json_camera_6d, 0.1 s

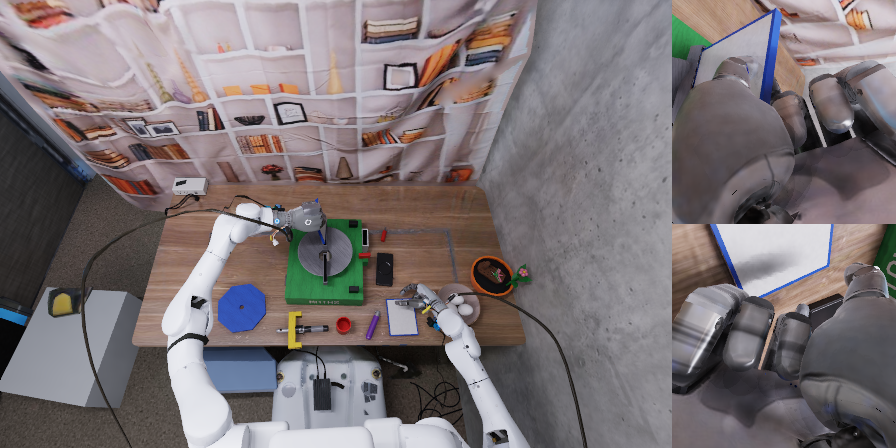R 246 284 1279, -69 39 62, -46 43 -78, 48, tips -55 -134 233, -50 -191 233, -19 -137 132, 1 -142 128, 18 -151 119. L -69 -37 1217, 14 -47 87, 97 -12 -22, 6, tips -73 156 218, -74 172 219, -42 139 132, -21 145 131, -2 149 119. Camera 1304, 1 -49 -87
{"right": {"position": [0.246, 0.284, 1.279], "rotation": [0.564, 0.818, 0.118, -0.458, 0.428, -0.779], "gripper": 0.048, "thumb": [-0.055, -0.134, 0.233], "index": [-0.050, -0.191, 0.233], "middle": [-0.019, -0.137, 0.132], "ring": [0.001, -0.142, 0.128], "little": [0.018, -0.151, 0.119]}, "left": {"position": [-0.069, -0.037, 1.217], "rotation": [-0.203, -0.877, -0.436, 0.969, -0.116, -0.217], "gripper": 0.006, "thumb": [-0.073, 0.156, 0.218], "index": [-0.074, 0.172, 0.219], "middle": [-0.042, 0.139, 0.132], "ring": [-0.021, 0.145, 0.131], "little": [-0.002, 0.149, 0.119]}}

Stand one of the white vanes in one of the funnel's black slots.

{"right": {"position": [0.246, 0.284, 1.279], "rotation": [0.564, 0.817, 0.118, -0.458, 0.428, -0.779], "gripper": 0.050, "thumb": [-0.055, -0.134, 0.233], "index": [-0.050, -0.191, 0.233], "middle": [-0.019, -0.138, 0.131], "ring": [0.001, -0.142, 0.128], "little": [0.018, -0.151, 0.119]}, "left": {"position": [-0.061, -0.038, 1.218], "rotation": [-0.159, -0.878, -0.450, 0.981, -0.089, -0.173], "gripper": 0.000, "thumb": [-0.073, 0.156, 0.218], "index": [-0.074, 0.171, 0.219], "middle": [-0.042, 0.139, 0.132], "ring": [-0.021, 0.145, 0.131], "little": [-0.002, 0.149, 0.119]}}
